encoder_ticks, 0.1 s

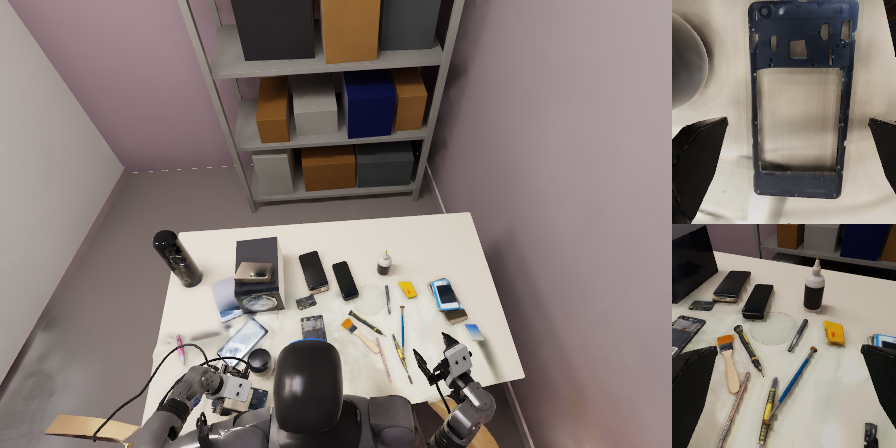R joints 12 -16 -71 -41 24 49 79, 169 -268 200, 88 40 -27, 41 -91 -3, 82. L joints 44 88 22 -23 -2 -9 -55, 119 239 48, -6 -27 -96, -96 26 -2, 80. Camera -107 -44 1135, 57 -1 -82, -6 -100 -3
2185,1864,1243,1584,2326,2602,2951,82,2552,3052,2304,1784,2023,1951,1418,80

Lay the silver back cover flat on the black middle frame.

2185,1864,1243,1584,2326,2602,2951,82,2498,3046,2268,1813,1981,1995,1442,82
